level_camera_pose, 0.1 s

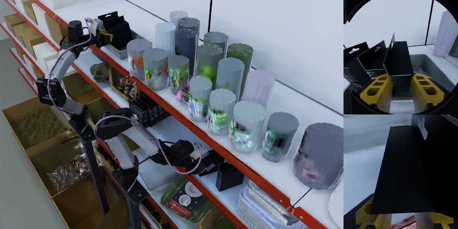R 132 1052 842, 76 58 31, 37 1 -93, 30. L -323 694 1394, 78 7 63, 62 6 -78, 31. Camera 1118, 0 67 75, 100 0 0
R533763460576558531537501407030 L419674599578507563562506422031

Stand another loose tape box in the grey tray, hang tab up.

R534762461577557530536500407000 L419675600576506564564506424000
